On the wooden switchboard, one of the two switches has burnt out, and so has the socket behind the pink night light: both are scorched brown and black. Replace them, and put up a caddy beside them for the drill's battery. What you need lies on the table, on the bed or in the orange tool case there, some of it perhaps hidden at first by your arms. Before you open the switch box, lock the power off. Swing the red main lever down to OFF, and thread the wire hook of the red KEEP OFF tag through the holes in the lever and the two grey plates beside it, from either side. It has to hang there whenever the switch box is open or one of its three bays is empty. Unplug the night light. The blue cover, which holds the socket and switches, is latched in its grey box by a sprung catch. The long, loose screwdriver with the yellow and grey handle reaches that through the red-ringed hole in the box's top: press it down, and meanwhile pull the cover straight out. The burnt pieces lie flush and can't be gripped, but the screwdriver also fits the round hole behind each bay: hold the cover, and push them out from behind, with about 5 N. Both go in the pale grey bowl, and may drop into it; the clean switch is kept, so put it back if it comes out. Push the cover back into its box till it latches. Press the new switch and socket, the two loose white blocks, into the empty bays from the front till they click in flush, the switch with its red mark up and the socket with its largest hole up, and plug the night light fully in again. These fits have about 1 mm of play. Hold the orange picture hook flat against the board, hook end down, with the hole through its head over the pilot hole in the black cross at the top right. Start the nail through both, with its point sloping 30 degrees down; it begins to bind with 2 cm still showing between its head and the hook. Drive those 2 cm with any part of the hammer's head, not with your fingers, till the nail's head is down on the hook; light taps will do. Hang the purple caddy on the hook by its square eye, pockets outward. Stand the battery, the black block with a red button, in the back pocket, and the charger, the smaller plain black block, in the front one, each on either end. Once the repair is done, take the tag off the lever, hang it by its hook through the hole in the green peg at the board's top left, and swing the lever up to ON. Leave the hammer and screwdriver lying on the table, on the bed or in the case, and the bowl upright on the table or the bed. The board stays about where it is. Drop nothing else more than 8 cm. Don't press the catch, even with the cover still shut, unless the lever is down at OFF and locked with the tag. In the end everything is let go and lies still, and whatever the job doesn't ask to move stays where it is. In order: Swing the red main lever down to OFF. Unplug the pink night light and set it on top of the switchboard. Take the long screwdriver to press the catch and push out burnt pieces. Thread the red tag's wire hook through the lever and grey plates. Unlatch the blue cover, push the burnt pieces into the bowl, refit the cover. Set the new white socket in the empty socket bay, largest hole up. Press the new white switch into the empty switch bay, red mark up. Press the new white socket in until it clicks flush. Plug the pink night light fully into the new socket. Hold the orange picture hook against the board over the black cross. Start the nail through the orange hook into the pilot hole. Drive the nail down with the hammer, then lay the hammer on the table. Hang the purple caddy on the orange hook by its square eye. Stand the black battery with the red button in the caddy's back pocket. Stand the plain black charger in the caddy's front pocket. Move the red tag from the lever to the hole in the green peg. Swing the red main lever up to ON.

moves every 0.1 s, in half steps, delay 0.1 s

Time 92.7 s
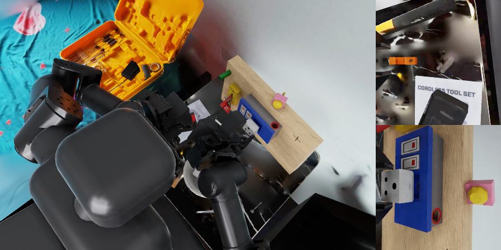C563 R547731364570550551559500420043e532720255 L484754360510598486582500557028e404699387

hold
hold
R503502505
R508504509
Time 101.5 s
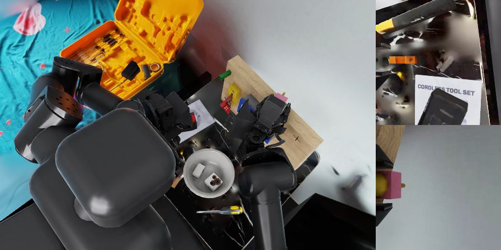C563 R569706378554526580583500444041e545711251 L484754360510598486582500557028e405699388

R500500500500500500466
R500500500500500500466
R500500500500500500466
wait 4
R482482485
R462464472
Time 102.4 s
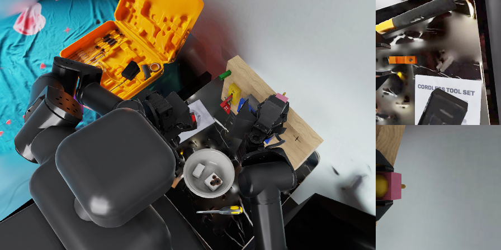C563 R568705377554526580583500444035e545711251 L484754360510598486582500557028e405699388

R445470461
R442488456
R443504457
R444520462498504501490
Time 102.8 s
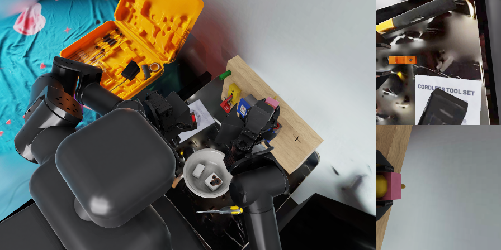C563 R558700370554525580583500444035e544713247 L484754360510598486582500557028e405699388

R447536462498510501490
R449540470498508501490
R459552483498514501490e445536491
R473566491501522502490e437538501
